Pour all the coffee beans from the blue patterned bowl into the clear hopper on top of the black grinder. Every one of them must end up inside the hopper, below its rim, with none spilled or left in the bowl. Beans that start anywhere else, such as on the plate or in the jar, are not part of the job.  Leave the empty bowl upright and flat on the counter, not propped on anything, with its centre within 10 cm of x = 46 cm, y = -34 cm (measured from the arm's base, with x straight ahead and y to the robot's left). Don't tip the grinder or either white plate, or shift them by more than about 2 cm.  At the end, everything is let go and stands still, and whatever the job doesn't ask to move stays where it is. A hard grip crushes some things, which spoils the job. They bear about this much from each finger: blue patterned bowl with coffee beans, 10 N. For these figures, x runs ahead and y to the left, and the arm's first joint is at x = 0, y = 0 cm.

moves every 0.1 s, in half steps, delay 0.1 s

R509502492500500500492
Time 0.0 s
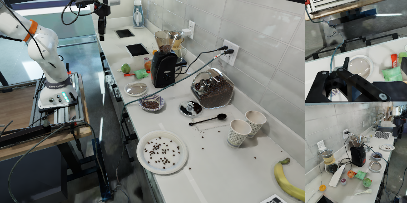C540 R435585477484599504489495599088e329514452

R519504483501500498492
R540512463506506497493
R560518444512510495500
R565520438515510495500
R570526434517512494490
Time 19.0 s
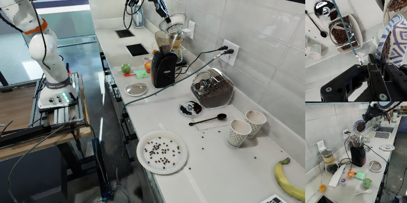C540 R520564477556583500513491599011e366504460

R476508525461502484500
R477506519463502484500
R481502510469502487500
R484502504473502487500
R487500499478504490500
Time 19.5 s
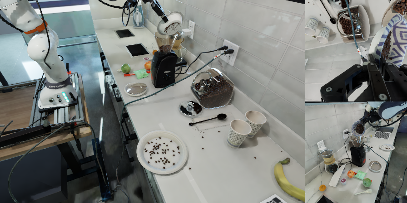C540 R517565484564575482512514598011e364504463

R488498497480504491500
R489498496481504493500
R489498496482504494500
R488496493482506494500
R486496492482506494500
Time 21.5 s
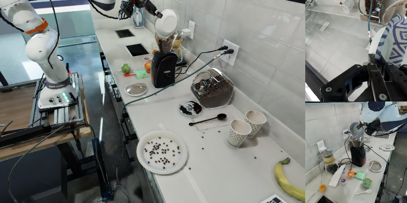C540 R512563496577545455517554583011e361505469

R497504494478508494500
R498504492482508494500
R498504492484508495500
R499504490484508495500
R500504488489508496500
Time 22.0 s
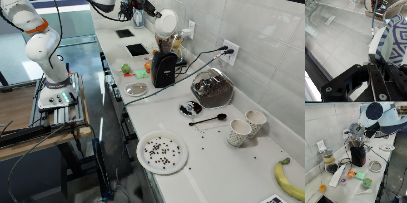C540 R511564499579538451519561577011e363505471

R501504487490508497500
R501502482494510499500
R502500480496510500500
R501498482496510500500
R501498482497508498500
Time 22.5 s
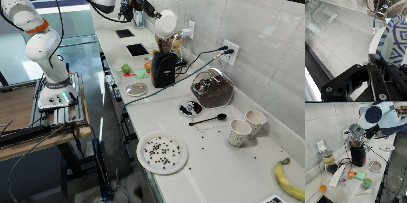C540 R510565499579535450520563575011e363505471

R503500488498506499500
R505500491
R505500496
R503498499
R503496502
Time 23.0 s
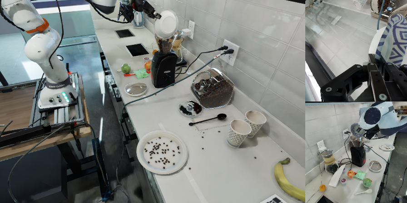C540 R510565496577534447522564574011e364505472

R502496504
hold
hold
hold
hold
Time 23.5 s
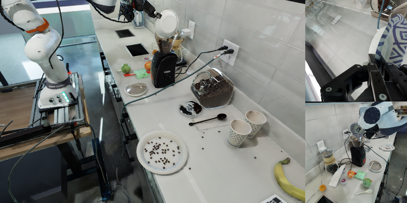C540 R511564497578534447523564574011e364505472

hold
R500498496503500502500
R502494492507500504500
R507486481520500509500
R511480469531500513500
R514474460543498518500
R514468455549496519500
R512468456552494518500
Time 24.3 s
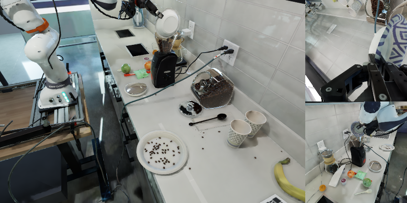C540 R513563494574544449522556580011e364505471

R512470459553494517500
R510476462553492517500
R510480467553492517500
R510486471553492517500
R509490475554494515500
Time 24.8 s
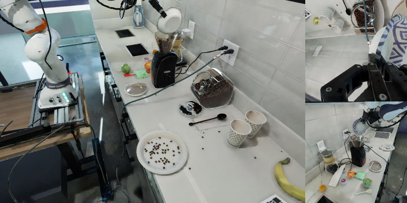C540 R516560483565569469517526595011e362504466

R512492463549494512500
R516494449545496510500
R516498433538496506500
R517502422533498503500
R517506418528500500500
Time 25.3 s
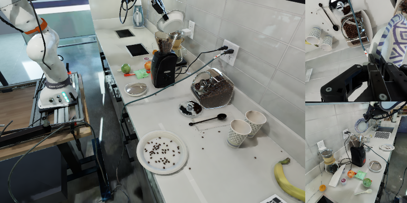C540 R517560472557581490516501599011e363504461

R517504443521500496500
R514512443523500497500
R512522442524500498500
R510530430529502498500
R511524441523502497500
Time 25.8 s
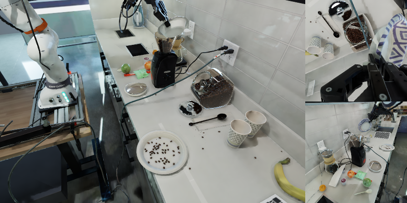C540 R518564458554584500519488597011e364504458

R508530442523504497500
R507538444524504498500
R504548437527504497500
R503540446521504496500
R499546446521504496500
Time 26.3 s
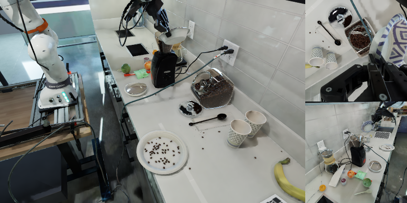C540 R518570448552585509523476594011e367505456

R497552450524504498500
R493562443527506497500
R496552451520506498500
R490558453521506500500
R488562456523506500500
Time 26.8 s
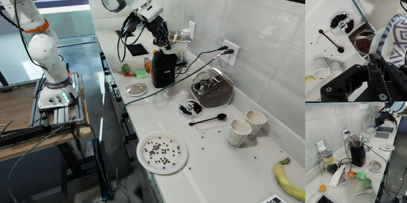C540 R517581436551584520527463589011e372505454

R486572453527506502500
R486558460521504500500
R484562459521506500500
R484564463522506501500
R483574458527506502500
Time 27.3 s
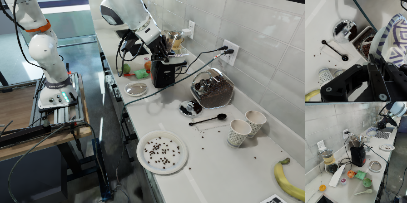C540 R515593429550581529531451582011e378506454

R485562462520506502500
R484566459520506502500
R484568459521508503500
R483576453524508502500
R487560454518508501500
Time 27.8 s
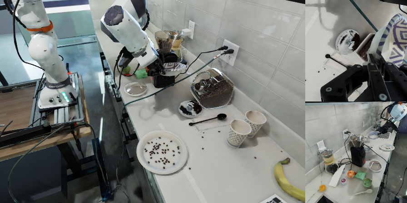C540 R511606425549578540535441573011e386507455

R487564454518508501500
R488566456520508502500
R485576457524508502500
R490562457518508501500
R488566456518508501500
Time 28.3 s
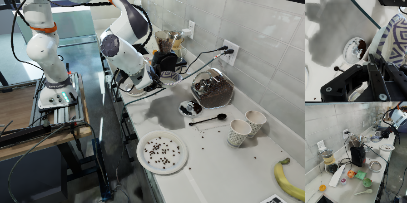C540 R507619420548573549540432562011e398511455

R488570461515508502500
R485578462518508501500
R489564466513506501500
R487568467510506499500
R487572470505504499500
